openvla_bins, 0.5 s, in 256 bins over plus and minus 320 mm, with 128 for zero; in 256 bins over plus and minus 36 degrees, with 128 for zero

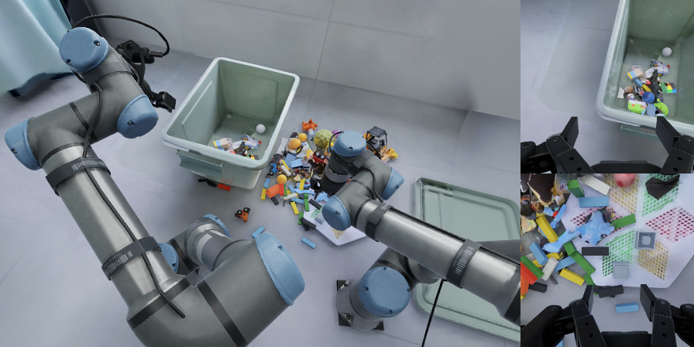R 223 95 961, -2 56 83, 76 54 -35, 57. L -296 -185 777, 2 8 100, 99 11 -3, 88. Camera 980, 3 -56 -83

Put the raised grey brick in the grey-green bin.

131 136 132 128 128 128 165 128 128 128 128 128 128 255
